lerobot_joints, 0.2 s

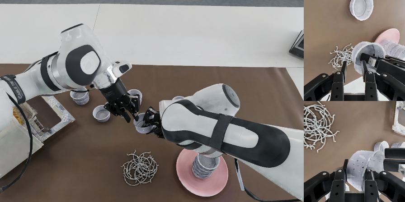R joints 26 5 13 -127 56 153 -153, 471 23 143, 12 60 -79, 52 64 57, 25. L joints -19 13 -9 -104 -29 108 -3, 495 76 178, -30 -41 -86, -8 -89 46, 32. Camera 151 16 792, 56 -2 -83, 0 -100 2
{"right_j1.pos": 25.6, "right_j2.pos": 5.0, "right_j3.pos": 12.6, "right_j4.pos": -127.2, "right_j5.pos": 55.6, "right_j6.pos": 153.4, "right_j7.pos": -153.3, "right_grip.pos": 29, "left_j1.pos": -18.9, "left_j2.pos": 13.1, "left_j3.pos": -8.7, "left_j4.pos": -104.1, "left_j5.pos": -29.4, "left_j6.pos": 107.8, "left_j7.pos": -3.4, "left_grip.pos": 36}

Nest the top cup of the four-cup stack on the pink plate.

{"right_j1.pos": 25.6, "right_j2.pos": 5.0, "right_j3.pos": 12.6, "right_j4.pos": -127.2, "right_j5.pos": 55.6, "right_j6.pos": 153.4, "right_j7.pos": -153.3, "right_grip.pos": 0, "left_j1.pos": -19.7, "left_j2.pos": 12.9, "left_j3.pos": -8.9, "left_j4.pos": -106.1, "left_j5.pos": -29.6, "left_j6.pos": 111.0, "left_j7.pos": -4.4, "left_grip.pos": 36}
